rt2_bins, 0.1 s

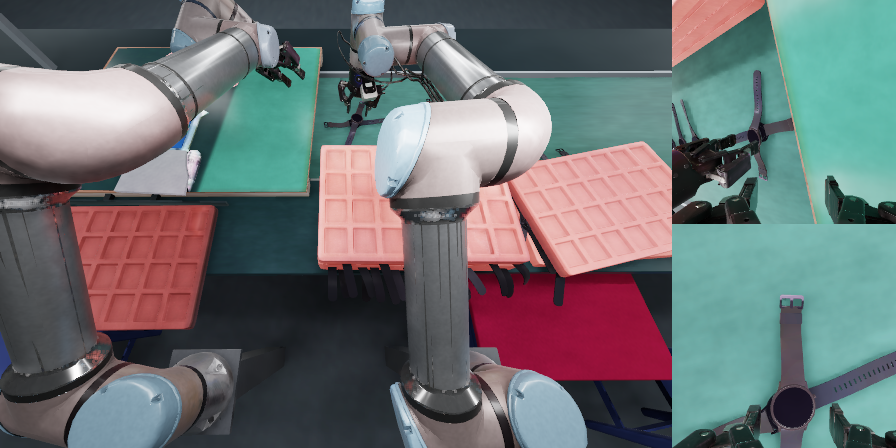R 824 -82 33, 0 0 -100, -28 -96 0, 59. L 827 120 152, 11 -62 -78, 26 77 -58, 58. Camera 120 0 649, 40 0 -91, -1 -100 0

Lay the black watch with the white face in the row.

0 128 128 126 128 128 128 83 128 128 128 128 128 128 85
